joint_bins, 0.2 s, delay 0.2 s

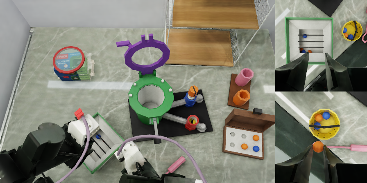R joints 84 83 59 -39 20 37, 69 13 114, 40 40 -83, 68 -73 -2, 21. L joints -44 41 52 -56 0 0, 143 170 204, 51 -49 -71, -68 -73 0, 31. Camera 6 -4 869, 43 5 -90, 5 -100 -3

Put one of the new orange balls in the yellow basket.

127 132 127 133 128 128 55 128 128 128 128 128 128 91
